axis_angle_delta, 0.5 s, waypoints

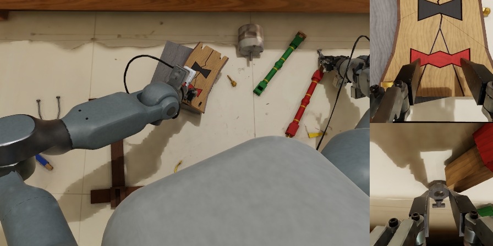R 352 -694 16, 60 -9 -80, 15 99 1, 24. L 417 -143 157, 30 -40 -87, -82 -58 -1, 47. Camera 93 13 1203, 20 -9 -98, -41 -91 0

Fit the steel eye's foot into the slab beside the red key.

right position: 0.1 2.5 6.9; rotation: 0.74 0.16 -0.65 10.3; gripper: 0.0
left position: -2.2 1.5 4.9; rotation: -0.93 0.33 -0.15 12.2; gripper: 8.7
